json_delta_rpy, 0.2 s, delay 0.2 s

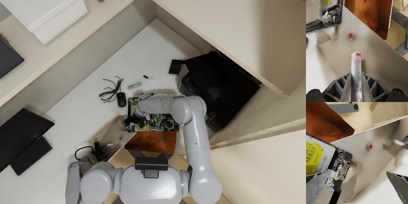R 284 144 77, -35 47 -81, -39 71 58, 82. L 159 284 47, 56 -28 -78, -83 -11 -55, 15. Camera 67 0 1232, 31 1 -95, 4 -100 1

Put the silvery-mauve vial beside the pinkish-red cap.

{"left": {"position": {"x": 6.3, "y": -7.0, "z": 2.4}, "rotation": {"roll": 8.2, "pitch": -6.3, "yaw": -10.3}, "grip": 0.00}}
